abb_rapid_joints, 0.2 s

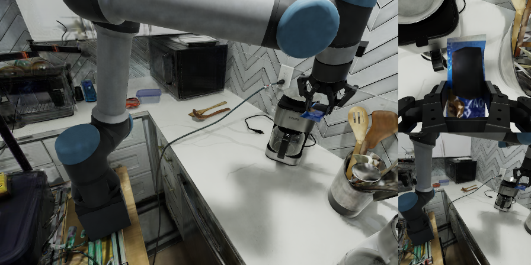R joints -221 -72 80 -107 -72 -59, 632 -275 323, 32 12 -94, 34 -94 0, 41. Camera 98 -566 570, 39 73 -56, 89 -46 1
MoveAbsJ [-221.2,-72.4,79.7,-107.4,-72.4,-59.4], vmax, fine, tool0;
g_MoveTo 40.9;

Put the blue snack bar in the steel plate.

MoveAbsJ [-218.9,-71.4,78.9,-108.0,-72.8,-57.1], vmax, fine, tool0;
g_MoveTo 0.8;
